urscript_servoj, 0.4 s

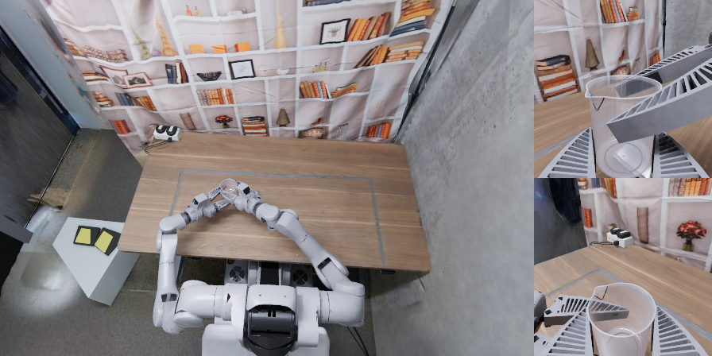R joints -62 -11 -43 -118 39 -62 -19, 552 210 156, 63 62 -47, 70 -71 0, 76. L joints 97 25 -18 -103 -16 15 -57, 553 215 108, 68 -68 -25, -71 -71 0, 73. Camera -135 21 1404, 52 1 -86, 5 -100 2
servoj([-1.0811, -0.1866, -0.7509, -2.0591, 0.6747, -1.0782, -0.3333]) # right
rq_move(94) # right
servoj([1.6964, 0.4424, -0.3079, -1.8020, -0.2715, 0.2616, -0.9948]) # left
rq_move(101) # left

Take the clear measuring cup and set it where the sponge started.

rq_move(103) # right
servoj([1.6971, 0.4438, -0.3079, -1.8037, -0.2715, 0.2616, -0.9934]) # left
rq_move(38) # left
